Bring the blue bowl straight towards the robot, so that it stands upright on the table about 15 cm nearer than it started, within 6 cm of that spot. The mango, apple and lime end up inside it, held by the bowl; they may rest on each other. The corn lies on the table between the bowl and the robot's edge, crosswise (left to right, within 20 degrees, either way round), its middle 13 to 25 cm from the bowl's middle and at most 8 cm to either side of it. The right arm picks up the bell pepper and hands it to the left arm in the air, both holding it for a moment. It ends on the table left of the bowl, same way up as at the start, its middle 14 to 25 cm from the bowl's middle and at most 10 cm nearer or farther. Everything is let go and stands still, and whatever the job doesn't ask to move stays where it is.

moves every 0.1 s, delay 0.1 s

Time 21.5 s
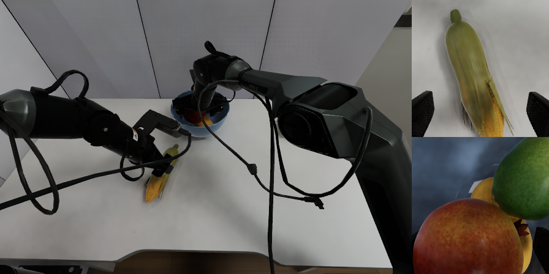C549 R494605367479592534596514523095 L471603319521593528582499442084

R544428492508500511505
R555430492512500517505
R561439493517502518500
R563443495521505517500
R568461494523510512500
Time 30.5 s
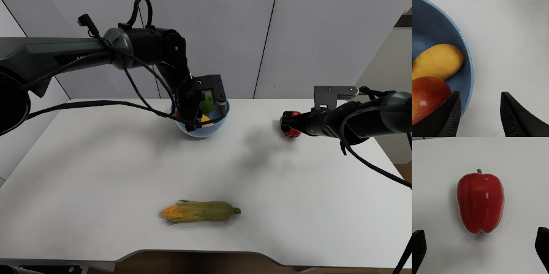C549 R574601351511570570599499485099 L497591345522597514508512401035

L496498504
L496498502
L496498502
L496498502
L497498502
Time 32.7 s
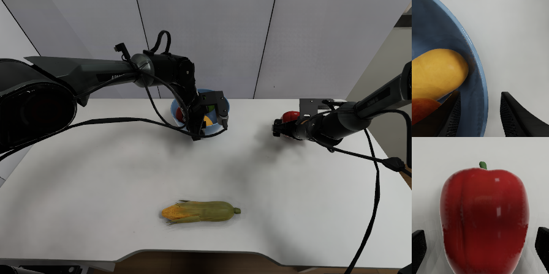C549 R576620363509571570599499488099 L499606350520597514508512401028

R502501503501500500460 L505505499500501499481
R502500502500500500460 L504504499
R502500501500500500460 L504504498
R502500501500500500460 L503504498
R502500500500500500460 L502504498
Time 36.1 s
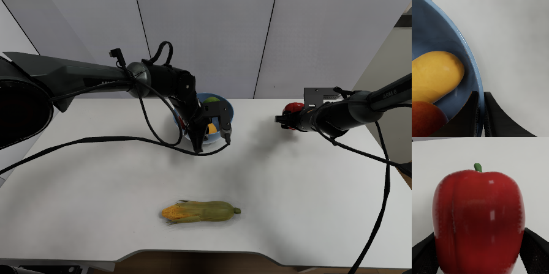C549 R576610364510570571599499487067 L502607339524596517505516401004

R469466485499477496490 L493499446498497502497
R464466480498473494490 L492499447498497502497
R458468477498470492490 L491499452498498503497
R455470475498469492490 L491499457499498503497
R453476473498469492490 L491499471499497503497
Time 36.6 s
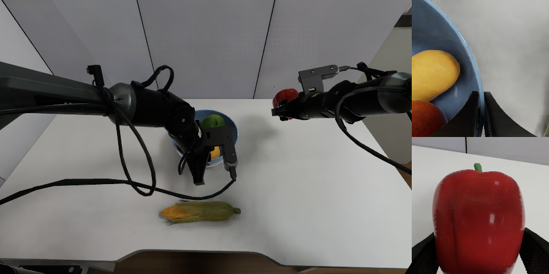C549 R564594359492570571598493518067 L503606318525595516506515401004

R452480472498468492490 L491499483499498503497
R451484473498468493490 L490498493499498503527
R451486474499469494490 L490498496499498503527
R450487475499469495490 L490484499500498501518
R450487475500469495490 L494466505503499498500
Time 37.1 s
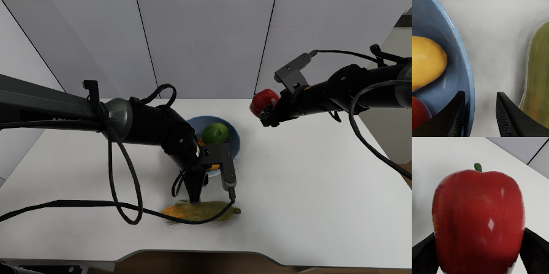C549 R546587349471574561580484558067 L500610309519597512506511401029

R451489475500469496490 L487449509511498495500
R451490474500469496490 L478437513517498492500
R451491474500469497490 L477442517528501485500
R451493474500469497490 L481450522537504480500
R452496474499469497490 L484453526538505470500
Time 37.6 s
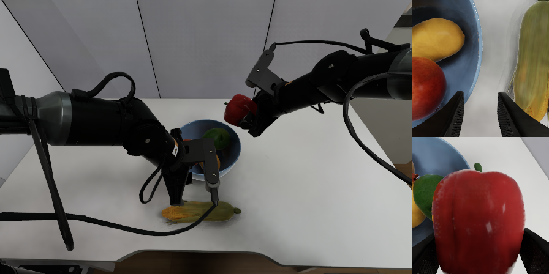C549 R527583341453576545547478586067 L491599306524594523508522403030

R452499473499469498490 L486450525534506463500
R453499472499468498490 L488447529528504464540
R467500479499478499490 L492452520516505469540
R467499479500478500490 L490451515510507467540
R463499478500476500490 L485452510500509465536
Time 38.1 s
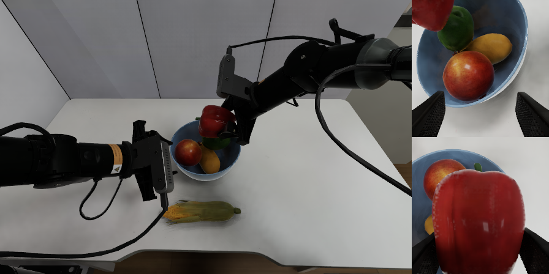C549 R512583333443579525510477597067 L482590313556567548519546413070

R456499475501471500490 L480451509495510464523
R459499474500472501490 L484457505492511471509
R466499476500476501490 L488466502493512480500
R478498483499485501490 L493473502498509489500
R487498488499492501490 L496479502501506495500
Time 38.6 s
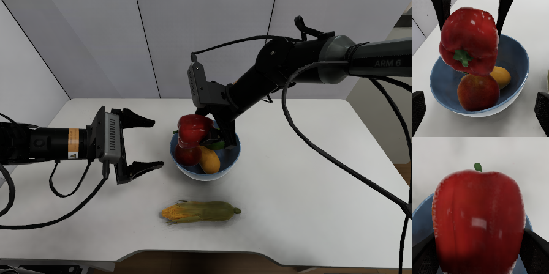C549 R498583327439579508478474594067 L475580316582545535526523406099

R493498492498496501490 L498483502504504498500
R495499494498497501490 L498485503505502499500
R495499494498498501490 L498485503505502499500
R496499494 L498485504506502500500
R496499494 L499487503505502500500
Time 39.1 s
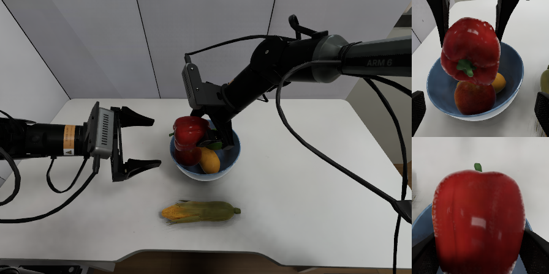C549 R497583326439579505475474593067 L475578316585543531524521405099

R497499496 L499491501504501500500
R498499498 L499494500
L500497500
hold
hold
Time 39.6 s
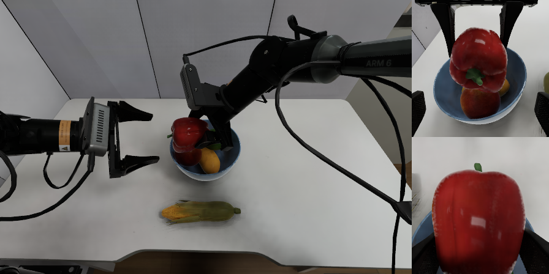C549 R496583325438578504474475593067 L475575316585542532523525406099

hold
L511505506
L523511511
L535518517
L540523521
L529519517
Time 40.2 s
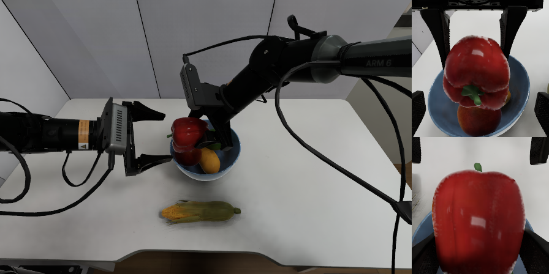C549 R496583325438578504474475593067 L483578319586541531522525406099

L517514512
L508509507
L505508504
L502507502499499501460
L501507502499499501460
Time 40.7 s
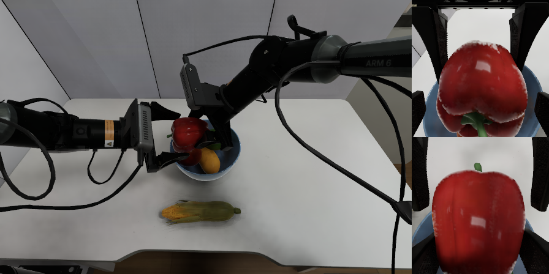C549 R496583325438578504474475593067 L490581322586541532523525406092

L500506501499499502460
L500506501499499502460
L500505501499499501460
L500505501499500501460
L500504501499500501460
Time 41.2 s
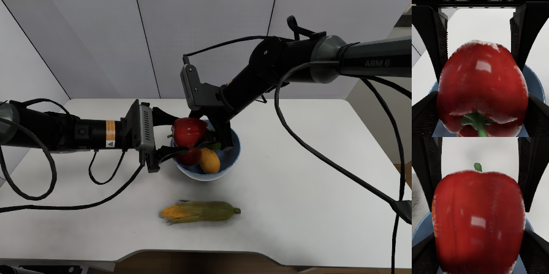C549 R496583325438579503474475593067 L490581323585541532523525406071

L500503500
L499503500
R499498499 L499503500
L499502500
L499502500
L499502500
L499502500
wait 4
R500499499500499501534
R500499499500499501534
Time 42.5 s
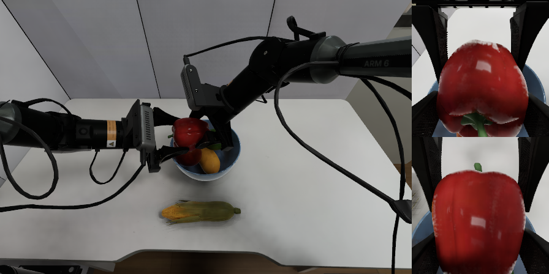C549 R496583325438579504474475593070 L490582323585541532523525406071

R500500499500500501527
R503504502500500499508 L502493498
R505506503 L503491498502501497490
R505506503 L503492498502501497490
R504506502 L503492498502501498490
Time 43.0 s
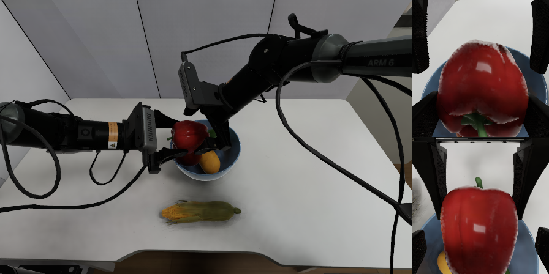C549 R494581324437577503474474593099 L489584323584544532524524406071

R510497501 L493490495
R517488501 L483488493
R536477502 L463490497501493499490
R551467503 L447494501501486500490
R565475508 L435506507499479500490
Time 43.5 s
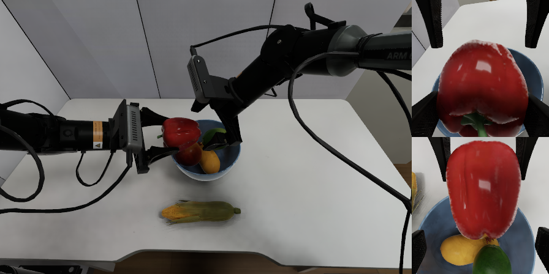C549 R502577325437578503474475593099 L482580322583542536528525407071

R571488511 L430516511497475501490
R560499509 L440537511491478501490
R545502506 L451553510485481500490
R523501501 L465563508481486498490
R509499498 L473567505480489498490
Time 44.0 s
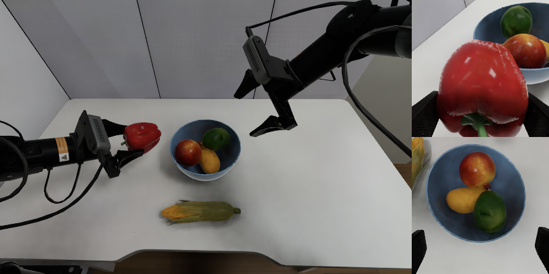C549 R526573330438578504474475593099 L457592327569548554555515418071

R502499497 L481558503484492498490
R501499498 L486548504489494498490
R501499498 L491536505495497499490
R501499498 L495529504
R500499498 L498519504
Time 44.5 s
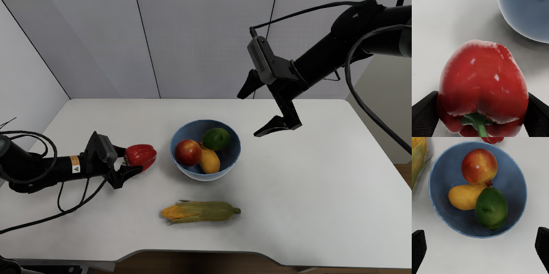C549 R527573329438578503473475593099 L451614327565557550562497422071

L499511503
L499505503501499500530
L499503502501499500530
L499503501500500500524
L499503500500500500505
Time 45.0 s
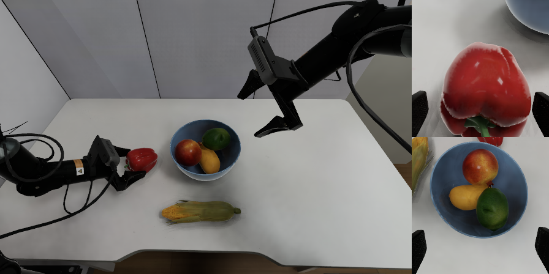C549 R527572329438578503473475593099 L450617328565557551563498422097

L499503500
L500502500
hold
L493492494
L485484488
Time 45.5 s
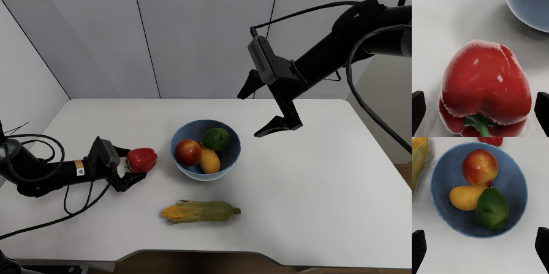C549 R527572329438578503473475593099 L450618328564557551563498422099

L476463478
L472448469
L477452470497502500500
L484463474496502501500
L492481484496501501500
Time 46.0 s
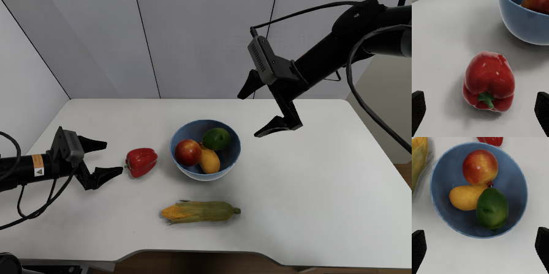C549 R527572329438578503473475593099 L440601321565555553563500423099

L497491492
L500497497
L500498499
L500498500
L500498500
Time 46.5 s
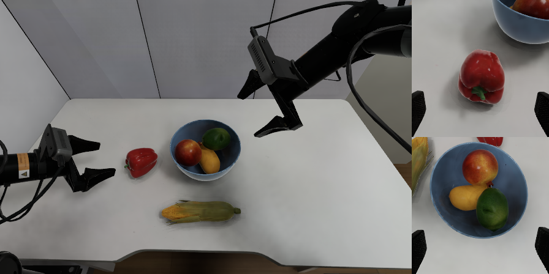C549 R527572329438578503473475593099 L438597318565557551563498422099

hold
hold
hold
hold
hold
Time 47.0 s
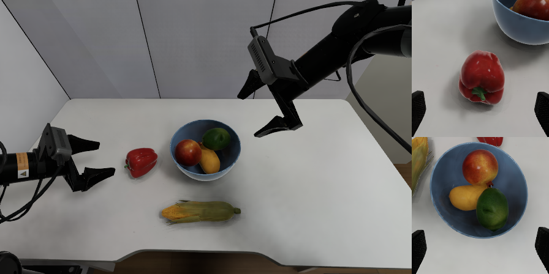C549 R527572329438578503473475593099 L438597318565557551563498422099

hold
hold
hold
hold
hold
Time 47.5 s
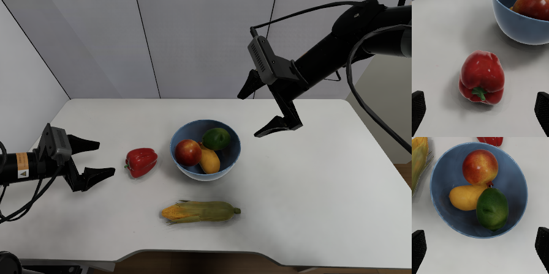C549 R527572329438578503473475593099 L438597318565557551563498422099

hold
hold
hold
hold
hold
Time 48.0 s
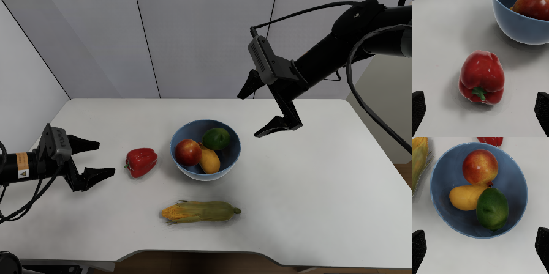C549 R527572329438578503473475593099 L438597318565557551563498422099

done
